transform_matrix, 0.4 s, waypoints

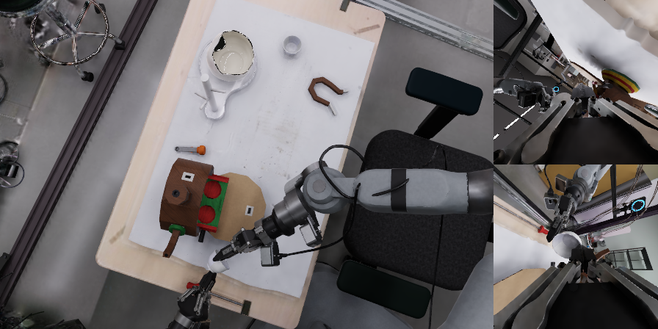R 385 -115 185, 34 87 -36, 43 19 88, 5. L 370 -79 100, 13 -97 -20, 72 23 -65, 0. Camera 399 -233 1037, 8 -11 -99, -78 -62 1
right matrix: -0.836 0.434 0.336 0.385 0.451 0.194 0.871 -0.115 0.313 0.880 -0.358 0.185; gripper: 0.005
left matrix: -0.682 0.719 0.132 0.370 0.058 0.234 -0.970 -0.079 -0.729 -0.654 -0.202 0.100; gripper: 0.000

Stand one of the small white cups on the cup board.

right matrix: -0.914 0.311 0.261 0.389 0.361 0.327 0.873 -0.120 0.187 0.892 -0.411 0.185; gripper: 0.000
left matrix: -0.548 0.825 0.141 0.370 0.167 0.273 -0.947 -0.096 -0.820 -0.495 -0.288 0.083
